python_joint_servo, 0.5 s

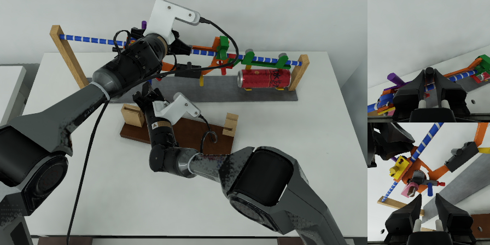R joints 56 132 -80 57 -53 21, 435 95 118, 96 24 -15, 1 -56 -83, 29. L joints -32 115 -97 44 24 -43, 533 46 220, 85 -16 -50, -28 -95 -17, 18. Camera -4 -7 705, 50 2 -87, 1 -100 -1
right.servo_j([0.976, 2.300, -1.396, 0.995, -0.927, 0.371])
right.gripper.move(0.029)
left.servo_j([-0.567, 2.008, -1.687, 0.760, 0.414, -0.758])
left.gripper.move(0.018)

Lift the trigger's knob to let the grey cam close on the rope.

right.servo_j([0.933, 2.349, -1.491, 0.976, -0.869, 0.343])
right.gripper.move(0.030)
left.gripper.move(0.000)
